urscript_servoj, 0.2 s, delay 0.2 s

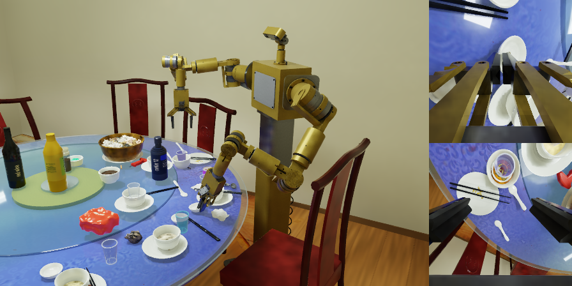R joints -7 62 33 -82 78 119 -11, 407 -256 211, 0 0 -100, 97 -25 0, 89. L joints 51 60 -67 -90 -56 91 -61, 484 326 32, 16 -45 -88, 30 -82 48, 3. Camera 931 1744 877, -32 -88 -34, -94 34 0
servoj([-0.1249, 1.0873, 0.5770, -1.4357, 1.3610, 2.0845, -0.1858]) # right
rq_move(4) # right
servoj([0.8901, 1.0509, -1.1688, -1.5690, -0.9786, 1.5951, -1.0606]) # left
rq_move(247) # left

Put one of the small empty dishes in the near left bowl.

rq_move(0) # right
servoj([0.8498, 1.0365, -1.1789, -1.5994, -1.0090, 1.6454, -1.0934]) # left
rq_move(253) # left
